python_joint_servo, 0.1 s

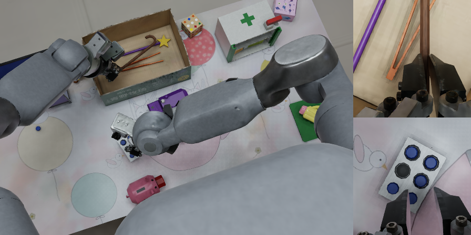R joints -11 75 -76 85 93 -36 41, 316 94 77, 16 21 -97, 78 -63 -1, 24. L joints -4 -71 87 -53 -63 18 20, 548 72 78, 17 -35 -92, -90 -43 0, 7. Camera 99 33 1221, 21 -7 -97, -31 -95 0
right.servo_j([-0.196, 1.313, -1.324, 1.490, 1.622, -0.631, 0.721])
right.gripper.move(0.024)
left.servo_j([-0.076, -1.231, 1.521, -0.929, -1.100, 0.319, 0.344])
left.gripper.move(0.007)

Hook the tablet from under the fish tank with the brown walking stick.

left.servo_j([-0.032, -1.275, 1.528, -0.832, -1.091, 0.281, 0.364])
left.gripper.move(0.000)
